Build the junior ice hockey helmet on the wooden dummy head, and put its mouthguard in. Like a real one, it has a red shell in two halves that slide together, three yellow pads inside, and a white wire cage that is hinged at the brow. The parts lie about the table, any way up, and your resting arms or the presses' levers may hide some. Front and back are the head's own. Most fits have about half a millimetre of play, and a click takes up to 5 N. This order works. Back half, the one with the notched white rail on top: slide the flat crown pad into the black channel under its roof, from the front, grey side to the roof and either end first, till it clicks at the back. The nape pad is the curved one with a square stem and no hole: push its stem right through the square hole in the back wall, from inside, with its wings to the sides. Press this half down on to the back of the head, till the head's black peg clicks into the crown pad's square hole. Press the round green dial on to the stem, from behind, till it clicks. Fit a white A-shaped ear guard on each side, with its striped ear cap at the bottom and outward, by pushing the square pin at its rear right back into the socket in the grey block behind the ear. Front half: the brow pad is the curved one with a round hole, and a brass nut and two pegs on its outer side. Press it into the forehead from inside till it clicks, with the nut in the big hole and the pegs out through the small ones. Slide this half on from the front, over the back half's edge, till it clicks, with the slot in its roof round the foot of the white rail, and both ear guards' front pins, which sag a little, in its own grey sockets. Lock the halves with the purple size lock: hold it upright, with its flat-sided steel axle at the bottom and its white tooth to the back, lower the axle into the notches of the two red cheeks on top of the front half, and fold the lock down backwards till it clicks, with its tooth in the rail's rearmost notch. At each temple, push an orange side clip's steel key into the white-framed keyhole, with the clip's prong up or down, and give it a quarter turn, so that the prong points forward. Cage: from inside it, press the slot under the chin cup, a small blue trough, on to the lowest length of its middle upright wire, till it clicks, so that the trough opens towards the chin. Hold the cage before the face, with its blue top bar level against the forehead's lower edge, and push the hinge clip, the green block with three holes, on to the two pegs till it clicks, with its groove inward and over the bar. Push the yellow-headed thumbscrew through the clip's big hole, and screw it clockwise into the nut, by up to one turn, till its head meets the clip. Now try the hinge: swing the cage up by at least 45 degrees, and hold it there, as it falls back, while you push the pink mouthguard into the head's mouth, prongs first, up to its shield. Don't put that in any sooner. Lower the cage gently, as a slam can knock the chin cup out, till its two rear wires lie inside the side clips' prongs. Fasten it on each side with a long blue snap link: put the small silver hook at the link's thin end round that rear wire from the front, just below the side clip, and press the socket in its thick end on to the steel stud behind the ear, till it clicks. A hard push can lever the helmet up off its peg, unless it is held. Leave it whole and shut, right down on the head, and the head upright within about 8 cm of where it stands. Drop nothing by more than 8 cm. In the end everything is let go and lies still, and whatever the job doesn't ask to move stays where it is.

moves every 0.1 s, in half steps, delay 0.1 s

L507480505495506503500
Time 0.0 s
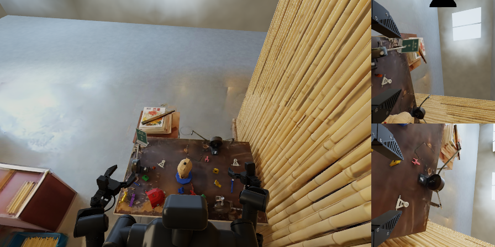C549 R591770397481558579598502522108e581763276 L422738378528526592595503470108e417755246

L512458511491512506500
L519450520486518511460
L522464525481522515460
L524482523479522516460e386440606
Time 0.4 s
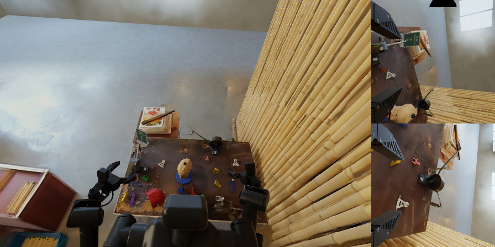C549 R591770397481558579598502522108e581763276 L426733380537538585591503459096e404753259

L529500520475520515460e400426593
L530518516472518517464
L532522514472518517474
L539532510472518517486
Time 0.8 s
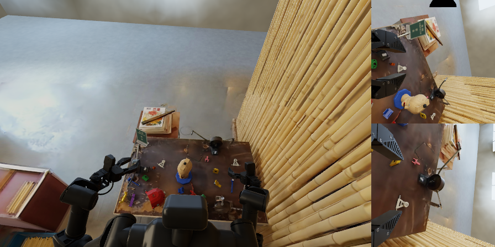C549 R591770397481558579598502522108e581763276 L432735383543557570584504446045e385740279

L539536508472518517495e451410572
L540546502470516519500e455398565
L538552501470514521500
L542556496471514521500
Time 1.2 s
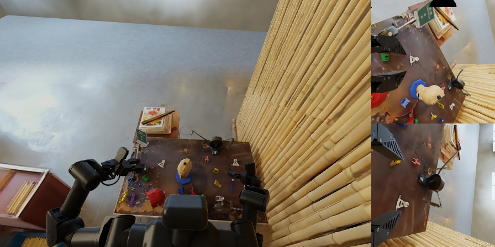C549 R591770397481558579598502522108e581763276 L441743383542575551576502435036e376723295

L540558492473512521500
L526540493482508517500e507456556
L532538492484510517500e525488570
L537546487482510519500
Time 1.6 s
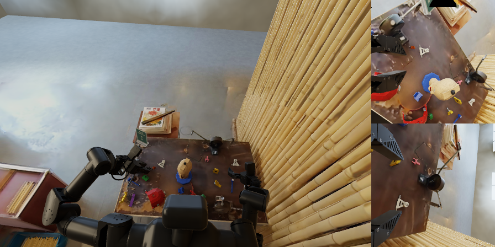C549 R591770397481558579598502522108e581763276 L448753382534587535571501429036e376709307

L542544486483510515500
L535542488485508515500
L538550481484510517500
L539554477484512517500
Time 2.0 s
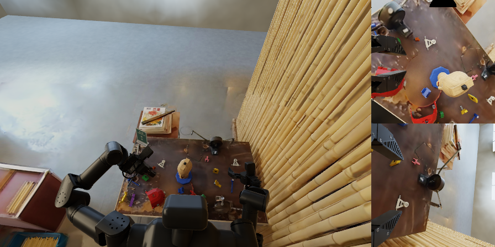C549 R591770397481558579598502522108e581763276 L456762378526594523566500425036e383708321

L537554477486510518500
L538554475488508518500
L538556473487510516500e540478546
L522536482492506511500e523474529
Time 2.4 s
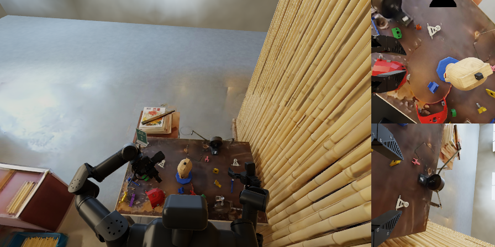C549 R591770397481558579598502522108e581763276 L465773373516598512560500420036e391707332

L517534485496506511500
L529548477493508513500
L534556470489508512500
L520536481494504509500e528486524
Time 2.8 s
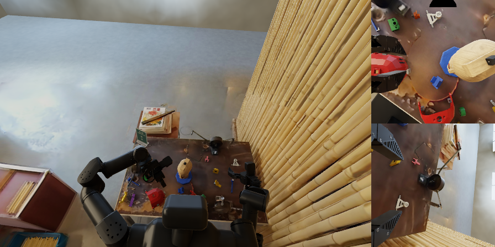C549 R591770397481558579598502522108e581763276 L470781369508599506556500417036e397705338

L513530486497504506500e517482516
L510528490499504506500
L511532486497504506500
L510526490
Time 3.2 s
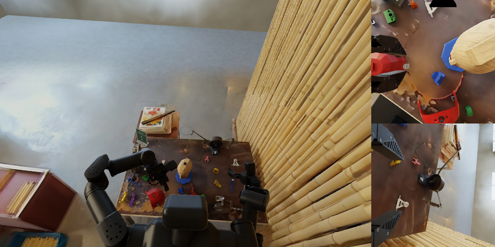C549 R591770397481558579598502522108e581763276 L474788366504600503554500416036e402704341

L508522491497502504500
L505516493e514484511
L505514495e512478511
L500512498501502504500
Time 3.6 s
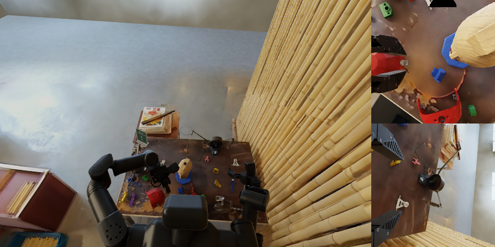C549 R591770397481558579598502522108e581763276 L475792364503600501553499415036e404704343

L503512494
L505512495500502502500
L505510497
L502506498e507488505
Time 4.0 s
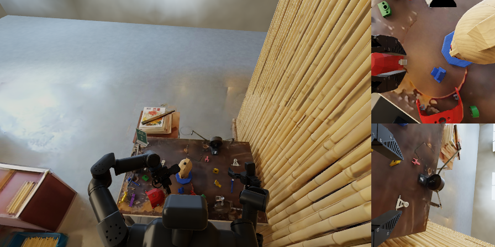C549 R591770397481558579598502522108e581763276 L476794363501600501552501415036e406703344

Le505486505
hold
hold
hold
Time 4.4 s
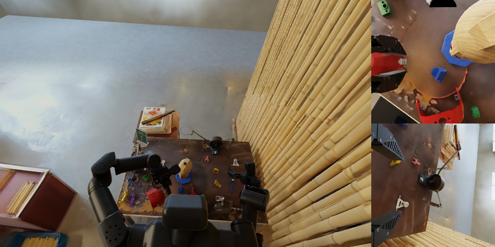C549 R591770397481558579598502522108e581763276 L476795363501600501552500415036e406702345

hold
L496516501500502502500
L491530502
L491534496498502502500
L493518497
L496514497
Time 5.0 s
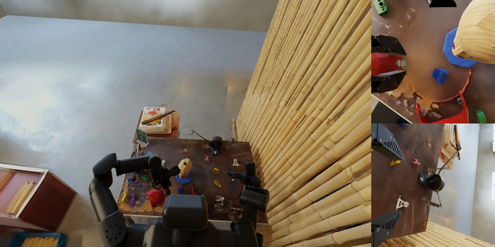C549 R591770397481558579598502522108e581763276 L475799363500600501550501414036e407704345

L500516502e505492505
L500518498e505490505
L498514502
L498510500
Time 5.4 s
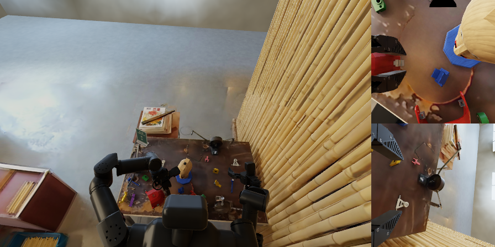C549 R591770397481558579598502522108e581763276 L475802364500600501550501414036e407704345

L500512498
L500514500
L498512498
L498506498
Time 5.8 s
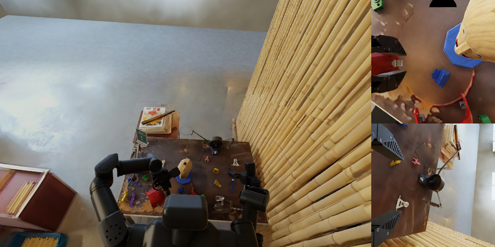C549 R591770397481558579598502522108e581763276 L475805364500600501550501414036e408704345

hold
L500502500498500500463
L500502500498500500463
L498502500500500500473
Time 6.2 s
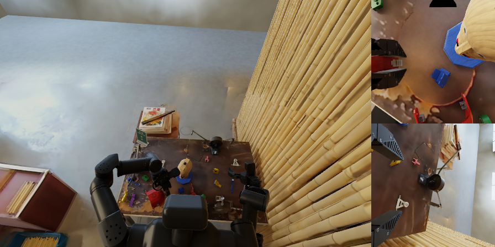C549 R591770397481558579598502522108e581763276 L475805364500600500550500414022e408705345

L498500500500500500484
L500500500500500500484e502492502
L500500500500500500483
hold
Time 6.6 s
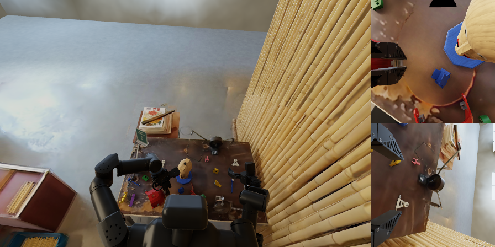C549 R591770397481558579598502522108e581763276 L475805364500600500550500414017e408704345

hold
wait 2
R493494493498492500500
R487486485498482498500
R484494477497472495460
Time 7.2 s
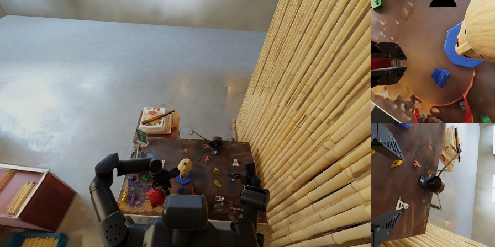C549 R590769396478558578597502526108e584762276 L475805364500600500550500414017e408704345

R481510470495466495460
R482526466495466495460
R482534466495466495460
R480544466493466495473
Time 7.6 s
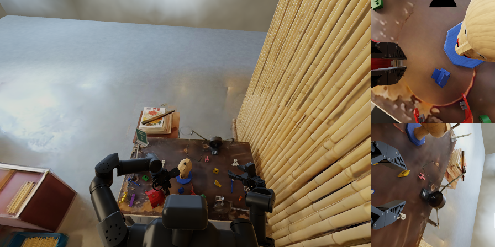C549 R584771391461561569587500549067e593758271 L475805364500600500550500414017e408704345

R482548466493466495483
R478554465495466495493
R476560465495466495500
R476566465493466497500
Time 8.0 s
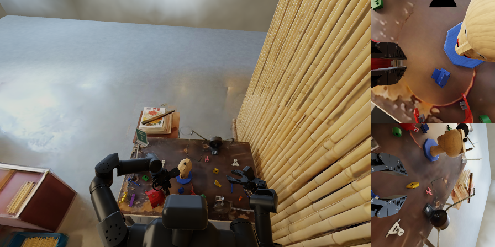C549 R580779384448564556572498569046e599755265 L475805364500600500550500414017e408704345

R479564470493470497500
R486548477494478497500
R489540484496484497500
R492536488498488498500
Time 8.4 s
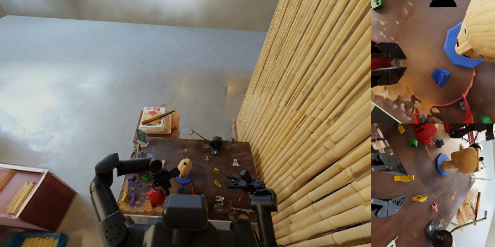C549 R576790379440567544558499581046e603752264 L475805364500600500550500414017e408704345

R492534488498490500500
R494526489496492499500
R496522491496494499500
R497516495500494498500
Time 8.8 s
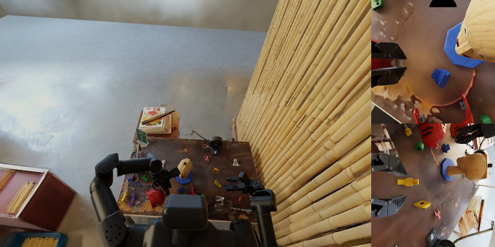C549 R575796377438568539553500585046e604752265 L475805364500600500550500414017e408704345

R497516495500494500500
R497516495498494500500
R495516495
R496510497500496500500
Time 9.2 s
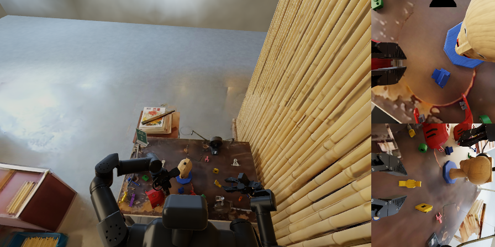C549 R574799377437568536549500587046e604751265 L475805364500600500550500414017e408704345

R498506498
hold
hold
hold
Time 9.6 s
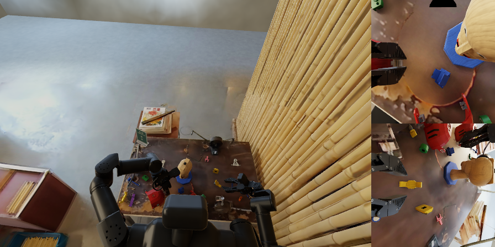C549 R574800376436568535548500587046e604752266 L475805364500600500550500414017e408704345

R487512504
R476522510498502500500
R471526513498504500500
R473522513
R480516508500504500500
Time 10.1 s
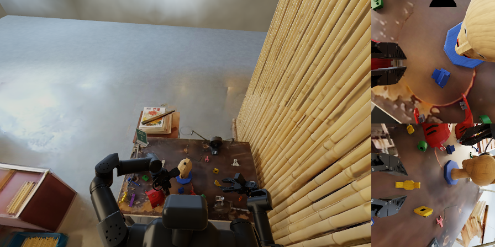C549 R570804378437569536549500587046e602753267 L475805364500600500550500414017e408704345

R486514508
R487512506
R488512508
R488510508
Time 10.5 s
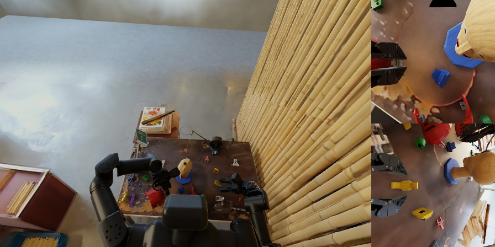C549 R567806379437569536551501586046e600754268 L475805364500600500550500414017e408704345

R493508505
R493508505
R493510507
R493508507
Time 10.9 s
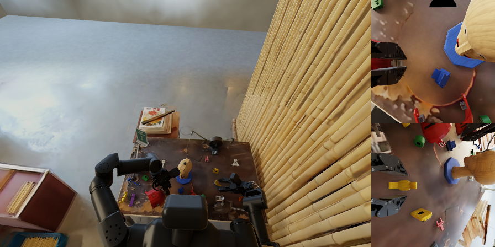C549 R565808380437569536551501586046e600755269 L475805364500600500550500414017e408704345

R497504504
hold
R500502500500500500460
R500502500500500500460
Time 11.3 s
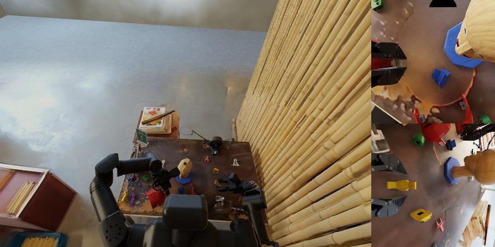C549 R565809381437569536551501586041e599755269 L475805364500600500550500414017e408704345

R500500500500500500464
R500500502500500500476
R500500502500500500476
R500500500500500500476
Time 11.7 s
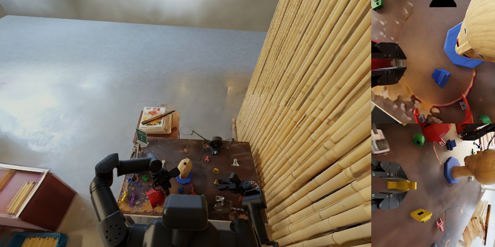C549 R565809381437569536551501586025e599755269 L475805364500600500550500414017e408704345

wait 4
L500488498
L503476496
L504450499
L502432502
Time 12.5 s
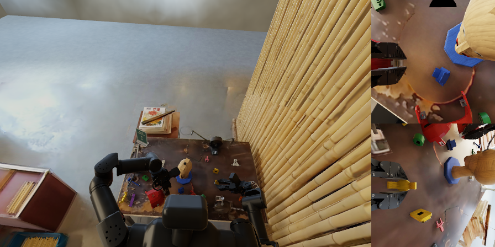C549 R565809381437569536551501586025e599755269 L475802362500600500550500414017e407702345

L502454509
L522464502497496493490
L540462492492494488490
L555452499493492482490
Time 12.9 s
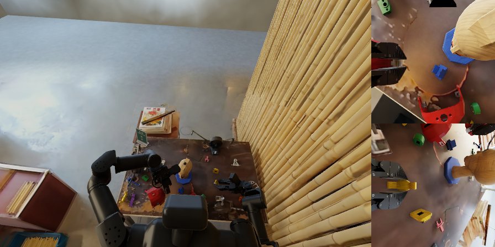C549 R565809381437569536551501586025e599755269 L478792362502600498552497414017e407697345

L560452497492492480490
L560452497492492478490
L538468501496496487490
L536468501494496487490
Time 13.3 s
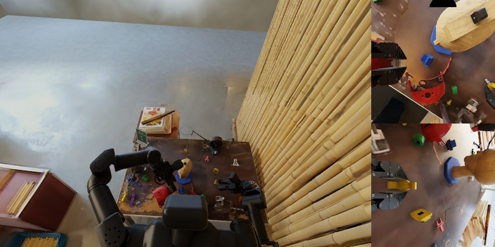C549 R565809381437569536551501586025e599755269 L488784361515599493555485417017e407695346

L550458495489494482490
L559448499490490478490
L538468501494494487490
R500492500 L534466503494494487490
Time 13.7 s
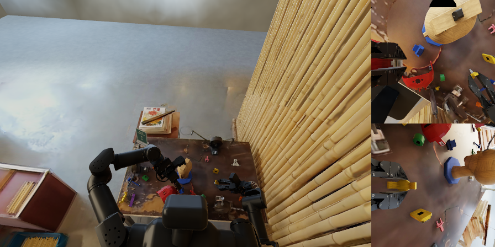C549 R565809381437569536551501586025e599755269 L497776360527596488556474421017e407695346

R500484500 L547454499490492480490
R500480500 L553446502490492478490
R500458500 L556436505487490473490
R500436500 L564422506484488468490
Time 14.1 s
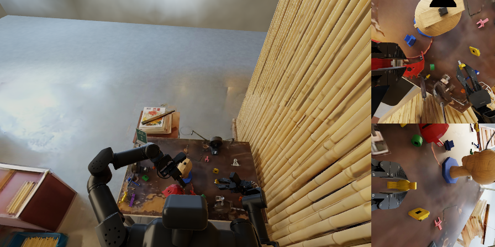C549 R565805381437569536551501586025e600755269 L506767360540590483555461426017e407694346

R491428496507496505490 L560414514484486466490
R480434490512492511490 L556414515486488467490
R469428482513488517490 L547414519486488467490
R463412479517486520490 L541412520484488466490
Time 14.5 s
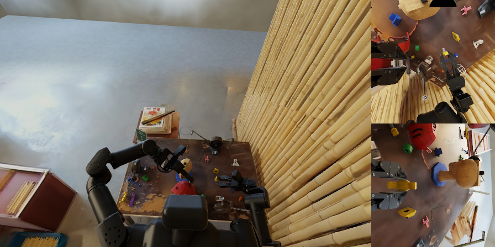C549 R562791379432563537547499588025e600754267 L518750362561576478549441436017e406695345

R463404479520486522490 L532412527484486466490e487524491
R461404478520486522490 L527410530485486464490e487526491
R461406478518486522490 L518410532485486464490
R461404478519486520490 L512412535486488467490
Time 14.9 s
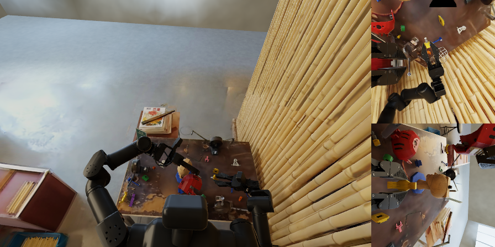C549 R553772375420547537538494592026e598755264 L525732366580556476538424447017e403698343

R461404478521486520490 L503414539486488465490
R461402478520486522490 L494416544486486465490
R461402480520486522490 L483422546486486467490
R461402480520484522490 L477424546486486467490e483530482
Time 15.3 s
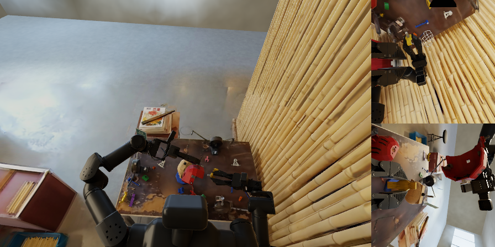C549 R545753370410529533530486594026e594757264 L525715374592533479521412457017e400701341

R465414481519486520490 L471442543488488469490e483532482
R472426486515490515490e500502510 L470458539491488472490
R474434487514490513490e508498510 L471468535492490478490
R472436484514490513490 L484482519494494487490
